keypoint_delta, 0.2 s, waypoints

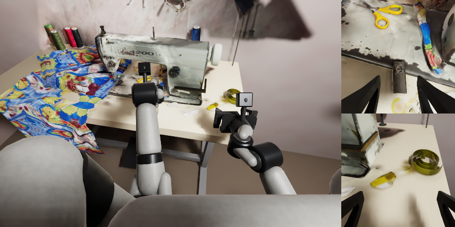R 213 432 431, 0 27 96, 100 0 0, 89. L -90 435 531, -7 62 78, 100 -1 9, 45. Base. Camera 494, 0 72 70, 100 0 0

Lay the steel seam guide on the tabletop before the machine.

R500500500504500500495500500 L502514506504484513495483513 B500500500
